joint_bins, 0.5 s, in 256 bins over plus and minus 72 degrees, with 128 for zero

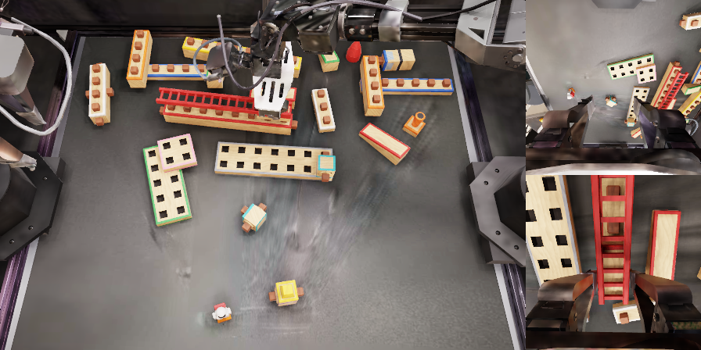R joints -22 32 -12 0 70 -14, 184 -18 67, -1 1 -100, 99 -12 -1, 31. L joints -9 -47 32 4 85 -12, -8 288 281, 0 -31 -95, 100 1 0, 50. Camera -254 2 729, 41 0 -91, 1 -100 0

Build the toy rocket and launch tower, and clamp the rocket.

128 128 128 128 127 128 0 128 128 128 128 128 128 186
